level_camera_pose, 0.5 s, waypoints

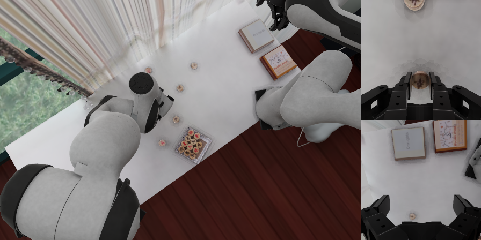R 279 749 434, -1 100 0, 43 0 -90, 85. L -104 1021 196, 1 100 0, -58 0 -82, 22. Camera 1061, 1 99 13, 100 -1 0
R570687358499600500543500410085 L474755299501600500442500418022

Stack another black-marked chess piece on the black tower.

L497751285499600500442499418000
